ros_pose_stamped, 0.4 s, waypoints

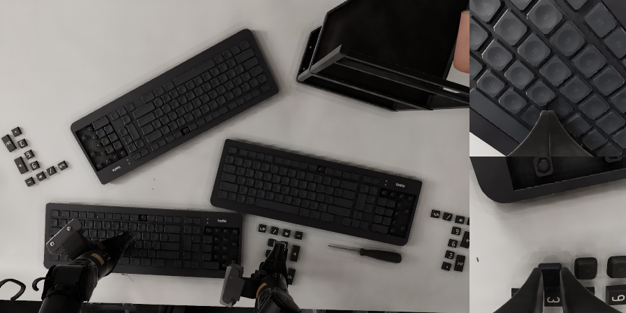R 141 -53 20, -2 -2 -100, 99 -17 -2, 15. L 175 287 26, -9 0 -100, 67 -74 -6, 0. Camera 470 14 872, -10 2 -99, 3 -100 -2
right_pose: {position: {x: 0.1410, y: -0.0526, z: 0.0201}, orientation: {x: -0.764, y: -0.645, z: 0.015, w: 0.001}}
right_gripper: {position: 0.0150}
left_pose: {position: {x: 0.1746, y: 0.2872, z: 0.0258}, orientation: {x: -0.932, y: -0.359, z: 0.039, w: 0.017}}
left_gripper: {position: 0.0000}

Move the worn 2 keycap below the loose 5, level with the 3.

right_pose: {position: {x: 0.1419, y: -0.0520, z: 0.0171}, orientation: {x: -0.766, y: -0.643, z: 0.012, w: 0.004}}
right_gripper: {position: 0.0279}
left_pose: {position: {x: 0.1560, y: 0.2878, z: 0.0148}, orientation: {x: -0.931, y: -0.359, z: 0.065, w: 0.026}}
